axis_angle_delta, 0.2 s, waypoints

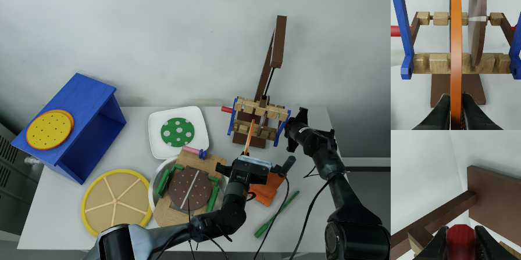R 471 -311 189, 74 3 -68, -67 22 -71, 17. L 332 -142 228, 90 -27 -34, -29 -96 0, 6. Camera -2 -11 944, 51 2 -86, 0 -100 -2

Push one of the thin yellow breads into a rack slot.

right position: 0.0 0.0 0.0; gripper: 0.0
left position: 0.9 0.0 -0.3; rotation: 0.16 0.99 0.05 0.2; gripper: 0.1
